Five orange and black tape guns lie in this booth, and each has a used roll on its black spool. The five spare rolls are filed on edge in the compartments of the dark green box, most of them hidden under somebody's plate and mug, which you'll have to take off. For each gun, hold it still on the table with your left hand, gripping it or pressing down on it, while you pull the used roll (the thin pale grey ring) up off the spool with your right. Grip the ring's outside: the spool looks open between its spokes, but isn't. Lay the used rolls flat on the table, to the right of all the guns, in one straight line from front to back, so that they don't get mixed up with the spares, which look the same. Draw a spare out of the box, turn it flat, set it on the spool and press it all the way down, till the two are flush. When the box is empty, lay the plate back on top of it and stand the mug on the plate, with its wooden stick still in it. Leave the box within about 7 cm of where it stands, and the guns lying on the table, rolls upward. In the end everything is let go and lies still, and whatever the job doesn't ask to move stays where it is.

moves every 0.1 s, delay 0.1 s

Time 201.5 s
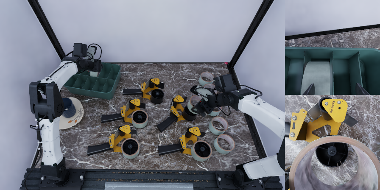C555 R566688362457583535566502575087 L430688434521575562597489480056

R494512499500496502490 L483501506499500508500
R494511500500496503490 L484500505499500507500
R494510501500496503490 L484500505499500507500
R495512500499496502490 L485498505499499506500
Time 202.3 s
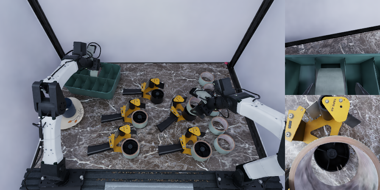C555 R566691362455581537565500576087 L426689438515576564598498479056

R495509499497497502490 L492497498498500503500
R495508498497497502490 L492497498
R495508498497497502490 L492497498
R495508498497497501490 L493497498
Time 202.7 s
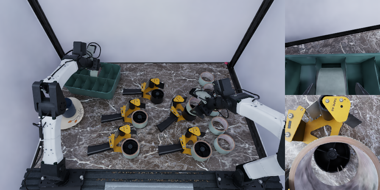C555 R565692362455581537564501577087 L426689438515576563598499479056

R497505499498498501490 L495499498
R498502499 L498501498
hold
R500498500
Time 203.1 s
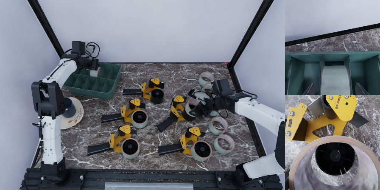C555 R564694362453582534563504578087 L424689438513577562598500479056

L501498501
L501498501
L501499501
hold
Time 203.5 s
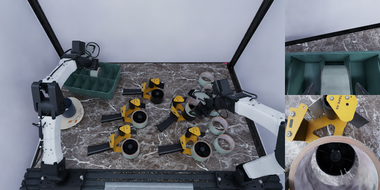C555 R564694362453582534562504578087 L424689438513577562598500479056

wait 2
R500503501 L500501497
R500506501 L499501494
R500510501 L499503494
R500514501500500501490 L499501495
R500517501 L499492499504499499500
R500518502 L499489501505499499500
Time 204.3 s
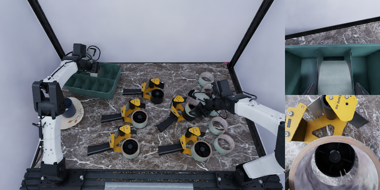C555 R564696362453581534562503578087 L424694436513580559598500479056

R496515504 L499491501505499499500
R492511506 L499491501505499499500
R493512505498499499490 L499492501505499499500
R496515503496500496490 L499494501504499499500
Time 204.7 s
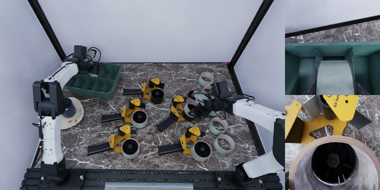C555 R564698363451580535562504578087 L424697436513579559598500479056

R498517501494501494490 L499494502504499499500
R499516502495501492490 L499497500504499499500
R500515501495501491490 L499497499503499500500
R501516501495501491490 L499497498
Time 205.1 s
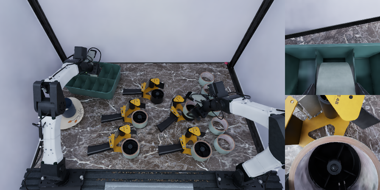C555 R563702364453582531562506579087 L424697437513578562598500479056

R501517500496501493490 L499497497
R501517500497501494490 L499497496
R501516500498501496490 L499497496
R501516500499501496490 L499497496
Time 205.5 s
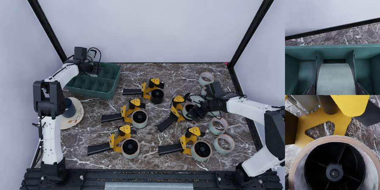C555 R563706364456585529562506578087 L424697437513577562598500479056

R501516500499501496490 L499497496
R501517500499501496490 L499497496500500499475
R501518500500501496490 L500497497499500499475
R501518499500501497490 L500497498499500499484
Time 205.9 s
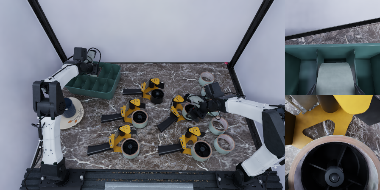C555 R563708364456585528562506578087 L423697436512577563598501480048

R501515499500501497490 L500497499500500499485
R501511499500501497490 L500497499500500499485
R501510499499501497490 L500497499
R501510499499501497490 L500497499
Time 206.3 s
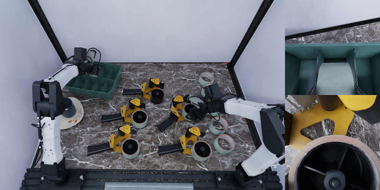C555 R563709364456585528562506578087 L423697436512577563598501480047

R501509499499501497490 L501497499
R501509499499501497490 L501497500
R501508499499501497490 L501497500
R501507499 L500497500
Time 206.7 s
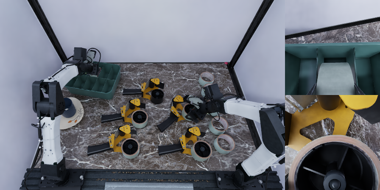C555 R563710364456585528562506578087 L423697436512577562598501480047

R501507499 L501497500
R501507499 L501498501
R501507499 L501498501
R501507499 L501498501
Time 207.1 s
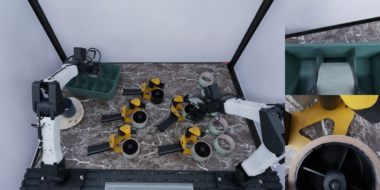C555 R563710364457586528562505578087 L423697436513577562598500480047

R501507499 L501498501
R501507499 L501498502
R501507499 L501498502
R501507499 L501499502
R501507499 L501499502
R501507499 L501499502
R501507499 L500499502
R501507499 L500499502
R501507499 L501499502
R501507499 L500499502
R501507499 L500499502
R501507499 L501499502
R501507499 L500499502
R501504499499501498514 L500484501503500500490
R501501499499501498508 L500468500505500499490
R501499499499501498508 L500461500506500499490
R500497497 L500451499507500499490
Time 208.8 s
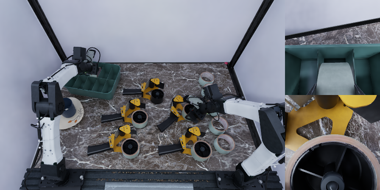C555 R563711364458586529562504578093 L423694436513576563598500480047

R500495497 L500448498507500499490
R500494497 L499456497505500499490
R500494496 L499456497504500499490
R500495496 L499455496504500499490
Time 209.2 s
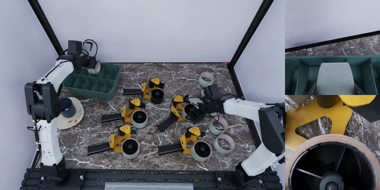C555 R563711364459586529562504578094 L423680436514570570598501480047

R500494496 L499460496503500499490
R500495496 L499472495
R500495496 L499485495
R499495497 L509495486497500494490
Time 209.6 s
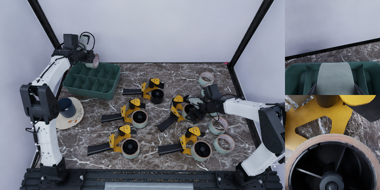C555 R564711364459587529563504578094 L424668436515566573598501479047

R499494498 L520498477495500489490
R498493499 L529497468494501484490
R498494501 L535494466494501482490
R498495503 L542495467495502481490
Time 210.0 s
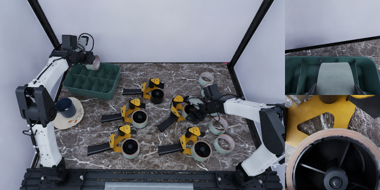C555 R564711362460587527563505578094 L426667430520568571598491481047

R499497503 L545498468495502480490
R505486499 L544504469495502479490
R511475494 L542505470494502479490
R516465490 L541504471495502479490
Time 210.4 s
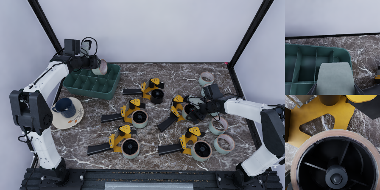C555 R564709362459587528563505578094 L437667419533567566594473481047

R520461489 L542503472496502479490
R518462486 L543503471496502479490
R515464482497498500500 L543502471496502478490
R498470480497497500500 L543502471496502478490
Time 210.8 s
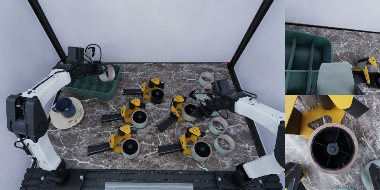C555 R568695360459586532564502576094 L447668409545564562588455482047

R484475481497497500500 L542502471496502478490
R472480483497497500500 L542502472496502479490
R467483485497499499500 L542501472496502478490
R469482488498501498500 L542501472496502478490
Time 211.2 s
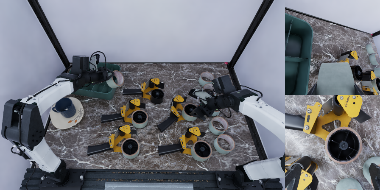C555 R562685356457585530561502579094 L458670399557557558577439484047

R471481491498503498500 L541501471496502478490
R472480492499504498500 L541500472496502478490
R472480493499504498500 L541499472496501478490
R472484493498504498500 L540498472496501478490
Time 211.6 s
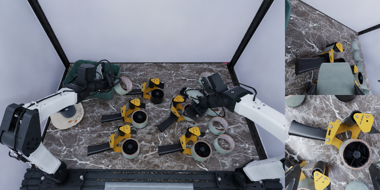C555 R551677352457585530559502580094 L469672389568549555564424487047

R472486493498504498500 L540498472496501478490
R471489494497504497500 L539498472497501478490
R471490495497504496500 L538497472497501478490
R470489495498504496500 L537497472497501478490
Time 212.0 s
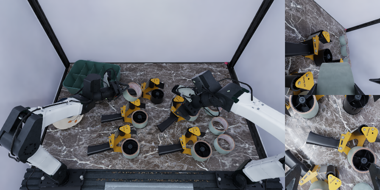C555 R540668349456584531559502581094 L480674378577538551549413492047

R471489496498504496500 L536496473497500478490
R471491497498504496500 L535496475497498478490
R469492499498504496500 L535499476496498479490
R480501502498504496500 L524503486497497485490
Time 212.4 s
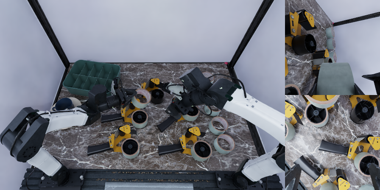C555 R529660346455584531559501581094 L491672367585524547530405494047

R481506507498504495500 L521506489496497487490
R483510511498504495500 L517507491497496488490
R479509514499503496500 L519508488497496488490
R484511510500502497500 L516511490497497492490
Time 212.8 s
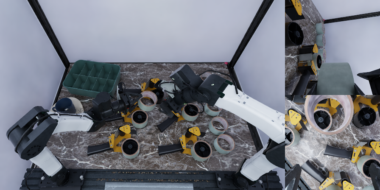C555 R522657347457585531561501580094 L498671362588513546516401497047

R488513510499502497500 L512510492497497493490
R490512511500502497500 L509508496498496494490
R488512514500501497500 L509511495498497495490
R489514513500501497500 L510515493497498496490
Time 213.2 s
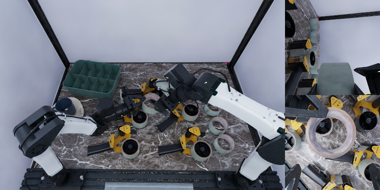C555 R518658349457585531561501579094 L502670359589507545508400499047

R490514512500501497500 L508515494497498497490
R491513511 L507514496497497497490
R490511511 L507514496497497497490
R490512511 L507515495497498497490
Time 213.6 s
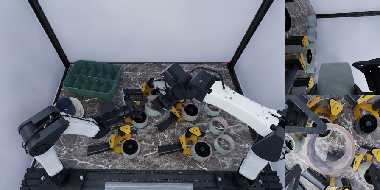C555 R516659351458585532561501579094 L504671356589503545504400500047

R493512509 L505516497498498499490
R495512507 L503515499
R497512506 L501514500499497501490
R497511506 L501514500498498501490
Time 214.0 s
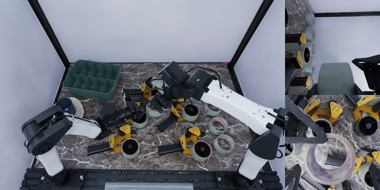C555 R514659352458585532561501579094 L506671355589501545501400501047

R497511506 L501515500498498502490
R497511506 L501516500498498502490
R497510505 L501515500498498502490
R498506504 L501511500
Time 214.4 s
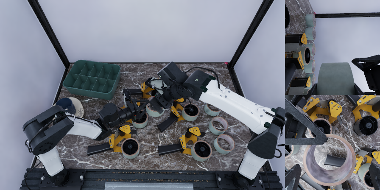C555 R514661352460586531562500579094 L506673355589502546501400502047

R499501502 L500503500
R499497501 L500498501
R498497501 L500497500
R498497501
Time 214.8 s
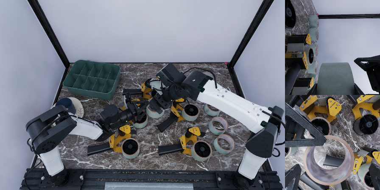C555 R514662353461587531562500578094 L506675355588503547502400503047

R498497501
R498498501
R499498500
hold
hold
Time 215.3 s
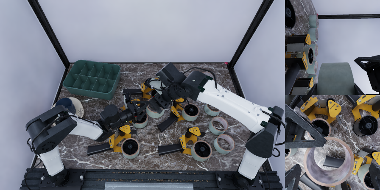C555 R514662353460586532562500578094 L506675355588503547502400503047

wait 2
R497503496498498501500
R493507493497497501500
R493507493497497501500
R495507494497497501500
R497516495497498500500
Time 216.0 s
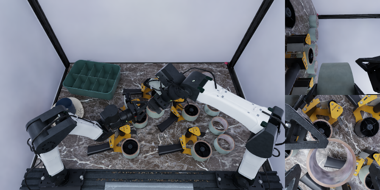C555 R513662353459586532561500579094 L506675355588503547502400503047

R499523496497499500500
R500528496497499499500
R501522496497499499500
R500514497
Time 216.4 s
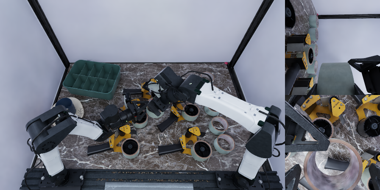C555 R512667352460586530561501579094 L506675355588503547502400503047

R499512497
R501515495
R502515495
R502514495
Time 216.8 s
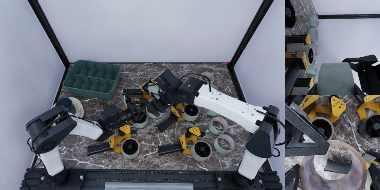C555 R512670353460586530561501579094 L506675355588503547502400503047

R502512495
R502510495
R502507495
R502503495
